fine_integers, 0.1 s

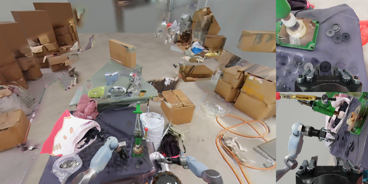R 523 -99 99, 2 100 5, 34 4 -94, 44. L 585 200 46, 11 -33 -94, -99 -7 -9, 31. Camera -151 98 1282, 84 -1 -55, -2 -100 0
52275,-9876,9938,-15056,-2421,-2928,4392,58509,19965,4593,21335,-20220,4672,3079

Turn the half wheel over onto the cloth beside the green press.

52278,-10660,10144,-14867,-2382,-2924,4446,59247,20143,3008,22371,-20876,2176,1980
